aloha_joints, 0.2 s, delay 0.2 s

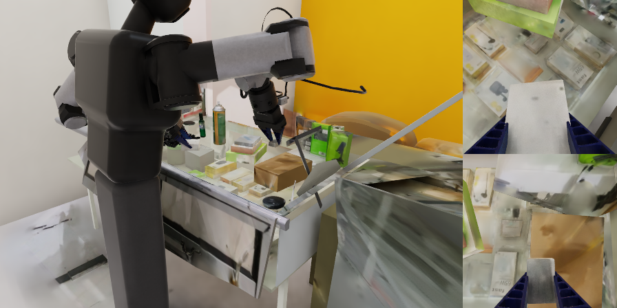R joints -96 -62 88 -113 -65 63 -14, 456 -129 136, 49 7 -87, 14 -99 1, 28. L joints 14 41 7 -132 60 63 115, 322 217 63, 53 -47 -70, -67 -74 0, 57. Camera -399 -875 523, 61 71 -36, 76 -65 0
[0.251, 0.716, 0.121, -2.312, 1.045, 1.096, 2.011, 0.55, -1.681, -1.077, 1.534, -1.978, -1.138, 1.098, -0.240, 0.27]

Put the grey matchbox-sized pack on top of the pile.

[0.251, 0.716, 0.121, -2.312, 1.045, 1.096, 2.011, 0.15, -1.678, -1.143, 1.526, -1.916, -1.282, 0.936, -0.686, 0.00]
